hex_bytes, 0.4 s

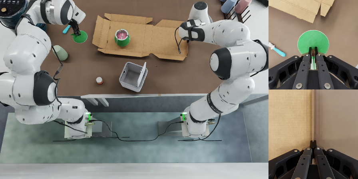R 393 1102 685, 10 99 -1, 99 -10 -11, 3. L -350 924 631, -4 100 -1, 25 0 -97, 9. Camera 1131, 0 96 27, 100 0 0

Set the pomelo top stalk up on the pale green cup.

7F78028087F07FF7FAA8059F7FA7F2800800800FF5
